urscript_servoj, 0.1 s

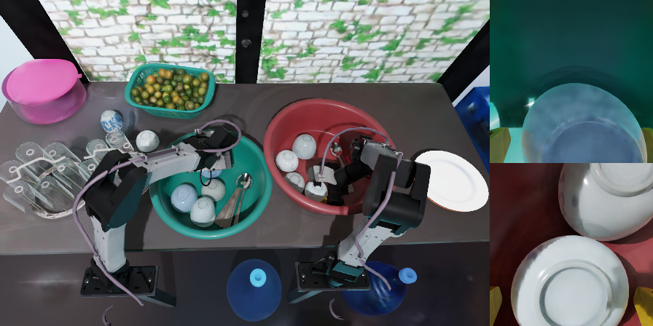R joints -17 101 57 -56 -28 -110, 265 -308 32, 0 50 -87, 100 1 0, 93. L joints -42 115 78 -33 -22 -46, 373 62 46, 50 6 -87, 14 -99 1, 93. Camera -130 -28 891, 50 -3 -86, -3 -100 2
servoj([-0.2939, 1.7675, 1.0000, -0.9749, -0.4868, -1.9141]) # right
rq_move(2) # right
servoj([-0.7267, 2.0004, 1.3614, -0.5739, -0.3793, -0.7962]) # left
rq_move(4) # left

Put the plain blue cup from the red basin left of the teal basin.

servoj([-0.2874, 1.7743, 1.0053, -0.9777, -0.4823, -1.9140]) # right
rq_move(0) # right
servoj([-0.7308, 1.9992, 1.3553, -0.5724, -0.3701, -0.7852]) # left
rq_move(1) # left
